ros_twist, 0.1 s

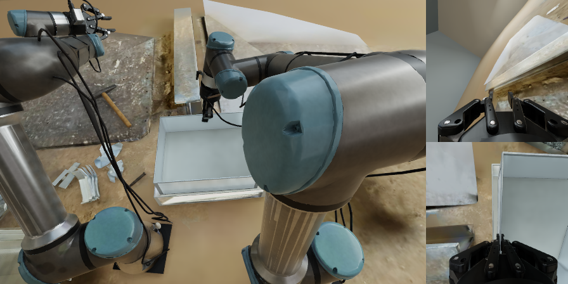R 445 88 131, -6 20 -98, -99 -14 4, 4. L 768 503 324, 74 -55 -38, -58 -25 -78, 41. Camera -111 -8 766, 58 7 -81, 8 -100 -3

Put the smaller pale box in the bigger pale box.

right_twist: {linear: {x: -0.003, y: -0.003, z: -0.034}, angular: {x: 0.00, y: 0.00, z: 0.00}}
right_gripper: {position: 0.000}
left_twist: {linear: {x: 0.000, y: 0.000, z: 0.000}, angular: {x: 0.00, y: 0.00, z: 0.00}}
left_gripper: {position: 0.042}
